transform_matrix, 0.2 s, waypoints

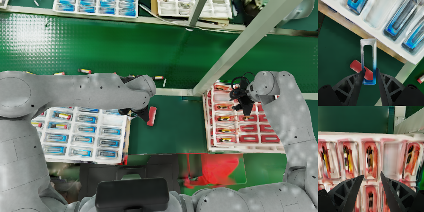R 361 -450 183, 2 2 -100, 100 -4 2, 36. L 340 -33 130, -1 -6 -100, 89 46 -4, 24. Camera 132 2 971, 26 -14 -95, -4 -99 14
right matrix: 0.035 0.999 0.024 0.361 0.999 -0.035 0.016 -0.450 0.017 0.024 -1.000 0.183; gripper: 0.036
left matrix: -0.463 0.886 -0.009 0.340 0.885 0.462 -0.060 -0.033 -0.048 -0.036 -0.998 0.130; gripper: 0.024

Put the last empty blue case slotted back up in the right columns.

right matrix: 0.035 0.999 0.025 0.361 0.999 -0.036 0.015 -0.450 0.016 0.024 -1.000 0.183
left matrix: -0.106 0.994 0.001 0.317 0.994 0.106 -0.020 0.047 -0.020 -0.001 -1.000 0.133; gripper: 0.014
